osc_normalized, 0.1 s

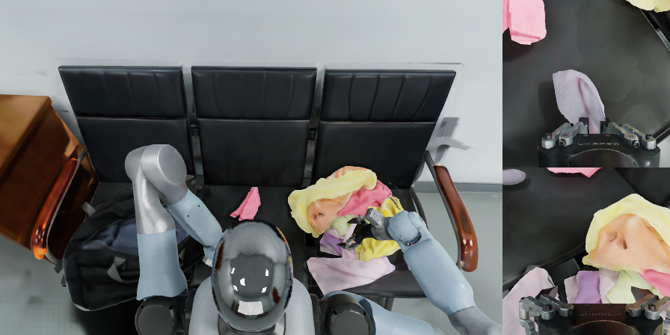R 351 -339 131, 27 41 -87, 87 -49 4, 104. L 266 29 62, 21 -27 -94, -52 -84 13, 14. Camera -110 -7 1231, 57 3 -82, 4 -100 -1

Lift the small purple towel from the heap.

[-0.011, -0.006, -0.042, -0.049, 0.026, 0.057, -1.00, 0.000, 0.000, 0.000, 0.000, 0.000, 0.000, 1.00]
